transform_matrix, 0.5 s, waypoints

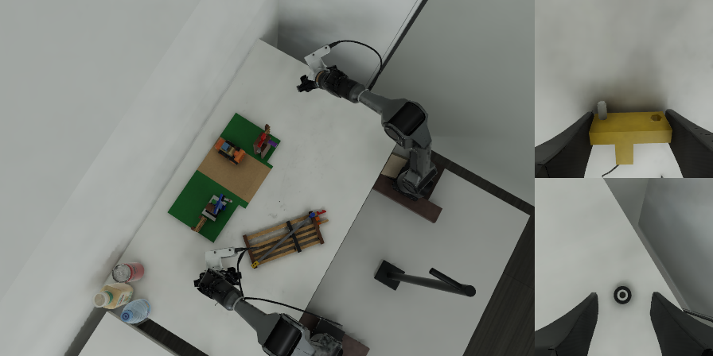R 458 -440 54, 43 -25 -86, -50 -87 0, 44. L 376 280 20, 0 0 -100, -77 -63 0, 60. Camera 291 131 1440, 8 -14 -99, -86 -50 0
right matrix: 0.750 -0.499 0.434 0.458 -0.430 -0.867 -0.254 -0.440 0.503 0.004 -0.864 0.054; gripper: 0.044
left matrix: 0.633 -0.774 0.002 0.376 -0.774 -0.633 -0.002 0.280 0.002 0.000 -1.000 0.020; gripper: 0.060

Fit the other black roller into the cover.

right matrix: 0.750 -0.498 0.435 0.457 -0.429 -0.867 -0.253 -0.440 0.503 0.003 -0.864 0.054
left matrix: 0.633 -0.775 0.003 0.376 -0.775 -0.633 -0.001 0.280 0.003 -0.001 -1.000 0.015; gripper: 0.025
